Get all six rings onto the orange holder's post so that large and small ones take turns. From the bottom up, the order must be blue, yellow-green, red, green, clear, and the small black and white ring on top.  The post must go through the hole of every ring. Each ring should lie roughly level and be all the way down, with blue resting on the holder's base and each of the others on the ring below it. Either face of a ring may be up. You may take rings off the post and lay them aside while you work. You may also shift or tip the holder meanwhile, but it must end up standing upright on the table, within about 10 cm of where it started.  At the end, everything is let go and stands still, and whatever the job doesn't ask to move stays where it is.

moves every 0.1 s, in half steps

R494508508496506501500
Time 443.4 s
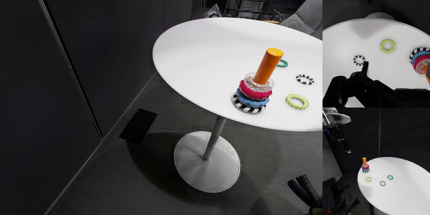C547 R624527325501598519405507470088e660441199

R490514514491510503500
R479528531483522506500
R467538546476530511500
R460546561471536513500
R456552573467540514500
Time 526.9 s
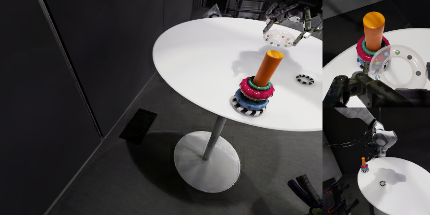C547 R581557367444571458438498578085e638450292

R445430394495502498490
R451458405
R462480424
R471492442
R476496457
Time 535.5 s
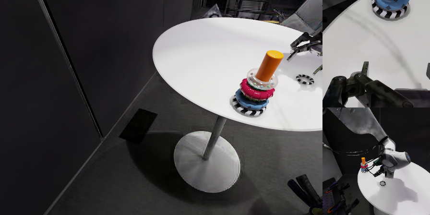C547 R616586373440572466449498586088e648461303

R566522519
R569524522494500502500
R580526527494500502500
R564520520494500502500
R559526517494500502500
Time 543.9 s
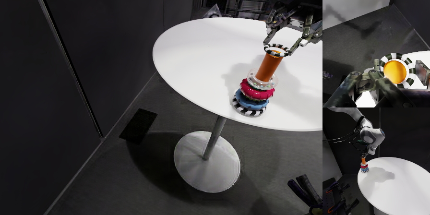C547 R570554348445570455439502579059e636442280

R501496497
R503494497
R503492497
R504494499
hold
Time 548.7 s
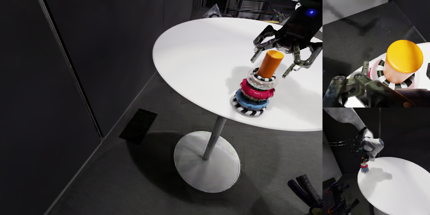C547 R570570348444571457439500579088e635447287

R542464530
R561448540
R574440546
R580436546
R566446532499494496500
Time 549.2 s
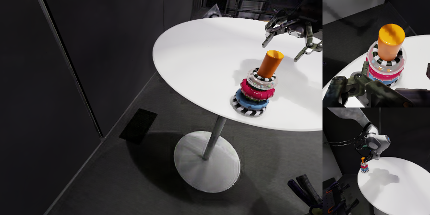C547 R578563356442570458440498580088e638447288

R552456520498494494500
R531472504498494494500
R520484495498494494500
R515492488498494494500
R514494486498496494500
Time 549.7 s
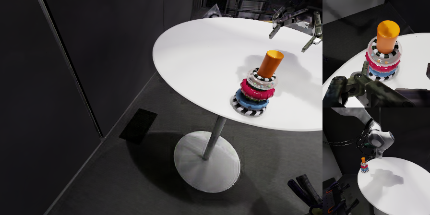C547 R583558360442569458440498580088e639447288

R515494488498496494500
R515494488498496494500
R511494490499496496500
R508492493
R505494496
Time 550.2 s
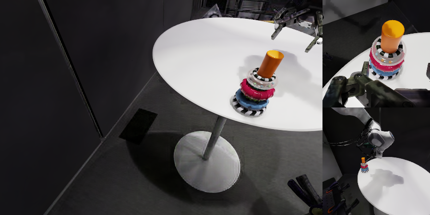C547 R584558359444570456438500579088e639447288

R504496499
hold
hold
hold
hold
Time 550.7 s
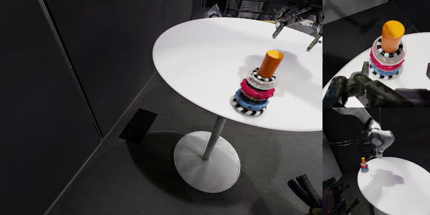C547 R585558359444570456438500579088e640446288

hold
hold
hold
hold
hold
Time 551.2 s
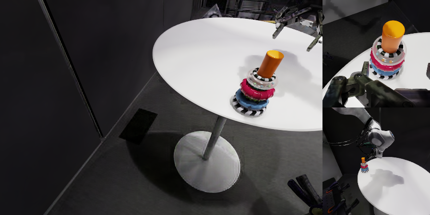C547 R585558359444570456438500579088e640446288

hold
hold
hold
hold
hold
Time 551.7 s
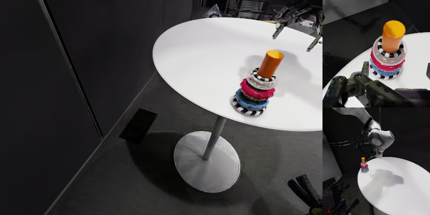C547 R585558359444570456438500579088e640446288

done
